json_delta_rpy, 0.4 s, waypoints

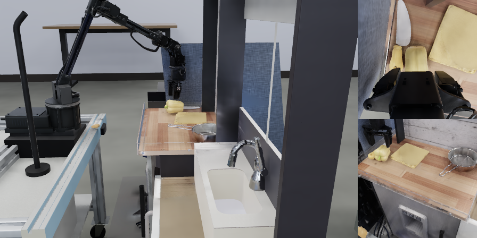R 323 189 66, -4 -1 -100, 25 -97 0, 50. Camera 304 -931 344, 3 95 -31, 100 -3 -1

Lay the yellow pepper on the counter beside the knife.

{"arm": {"position": {"x": 2.7, "y": 1.3, "z": 30.4}, "rotation": {"roll": 1.0, "pitch": -2.0, "yaw": -0.1}, "grip": 1.00}}
